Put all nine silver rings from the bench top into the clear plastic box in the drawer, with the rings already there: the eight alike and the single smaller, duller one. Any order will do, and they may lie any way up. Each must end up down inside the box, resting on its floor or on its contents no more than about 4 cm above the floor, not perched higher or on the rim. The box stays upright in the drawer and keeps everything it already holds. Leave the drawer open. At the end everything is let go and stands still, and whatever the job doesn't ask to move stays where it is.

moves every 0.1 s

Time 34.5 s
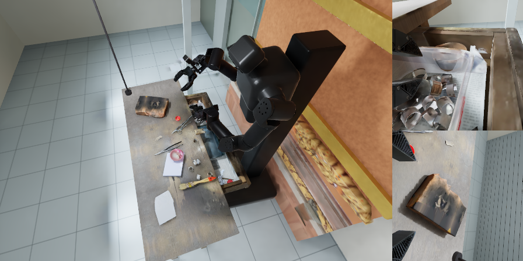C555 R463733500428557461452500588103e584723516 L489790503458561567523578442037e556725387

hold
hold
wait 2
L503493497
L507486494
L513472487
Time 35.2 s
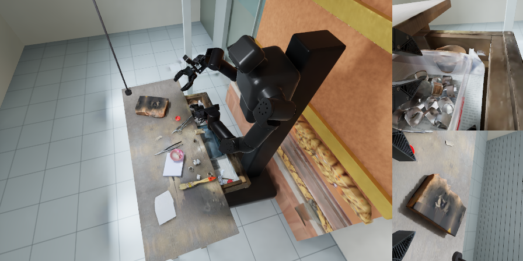C555 R463733500428557461452500588103e584723516 L491786501459562567523578442038e557725383

L518461481
L519450473
L518445466e508497457
L510447457500499499500e505492454
L504452451
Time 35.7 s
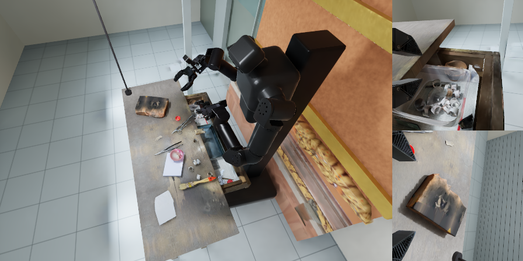C555 R463733500428557461452500588103e584723516 L500761485460562567524578442038e563724364

L494462443500494496500
L489470437500490492500
L489479433500487489500
L490485431499485487500
L496491430499483485500
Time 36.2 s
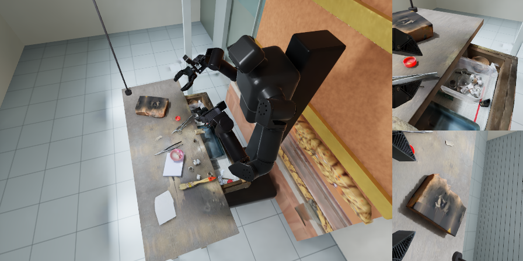C555 R463733500428557461452500588103e584723516 L496748453459570558550571450038e569718344

L499492430500482484500
L506496430500481482500
L508497429499481482500
L514498431499481482500
L516499430499480481500e530481478
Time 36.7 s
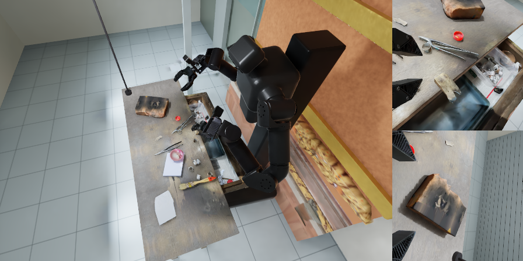C555 R463733500428557461452500588103e584723516 L500746418467583546583548473038e581708330

L521501432499480481500e531479481
L521502433499480482500
L524505433499481482500
L523506432499481482500
L525510432499483483500
